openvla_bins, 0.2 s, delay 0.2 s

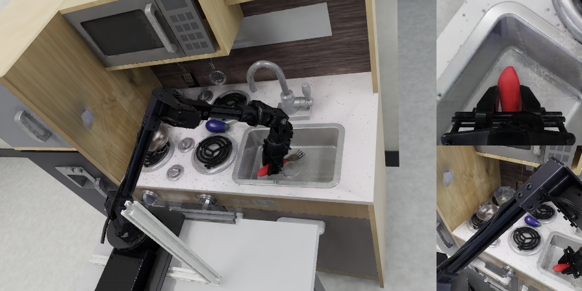R 130 51 896, -2 72 69, -30 -67 69, 25. Camera 700, -37 -59 -72

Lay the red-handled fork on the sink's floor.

128 128 129 128 130 131 182
